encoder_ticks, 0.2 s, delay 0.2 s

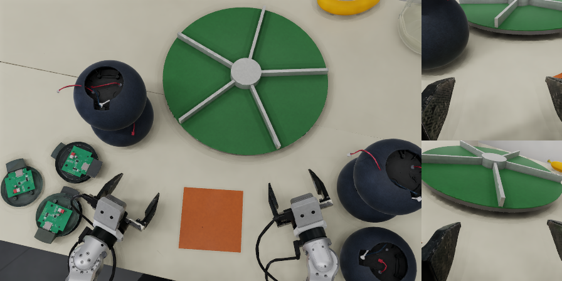R joints -10 -21 -1 0 7 7 28, 351 -146 64, 88 43 -21, 47 -86 20, 79. L joints 14 12 6 -24 -7 14 -21, 275 160 52, 93 -26 -24, -28 -96 -3, 82. Camera 140 -23 842, 32 7 -95, 21 -98 0
1929,1812,2037,2044,2131,2130,2365,79,2208,2187,2112,1770,1972,2210,1811,82

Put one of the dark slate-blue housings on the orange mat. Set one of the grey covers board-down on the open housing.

1720,1464,2054,1897,2059,2439,2538,42,2294,2363,2361,1626,1757,2519,1700,82
